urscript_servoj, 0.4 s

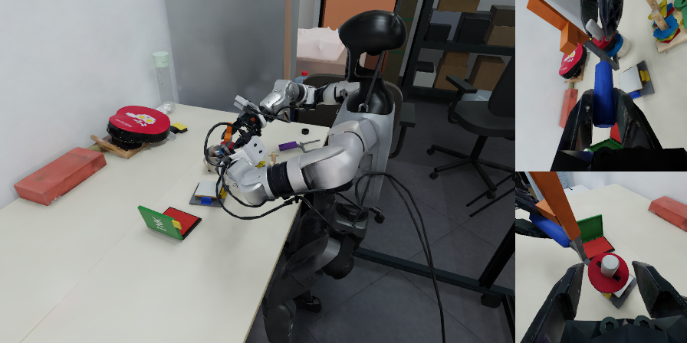R joints -68 -31 42 -16 83 49 -27, 324 91 190, 52 74 -43, 82 -56 3, 53. L joints -65 107 -87 2 -28 -51 -16, 295 194 193, 59 -71 -38, -59 -6 -81, 20. Camera -16 792 627, 28 -77 -57, -94 -35 0
servoj([-1.1886, -0.5336, 0.7394, -0.2743, 1.4522, 0.8534, -0.4693]) # right
rq_move(92) # right
servoj([-1.1347, 1.8746, -1.5181, 0.0409, -0.4881, -0.8859, -0.2796]) # left
rq_move(193) # left

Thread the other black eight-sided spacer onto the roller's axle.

servoj([-1.2573, -0.5739, 0.6750, -0.2969, 1.5918, 0.9178, -0.5397]) # right
rq_move(93) # right
rq_move(231) # left
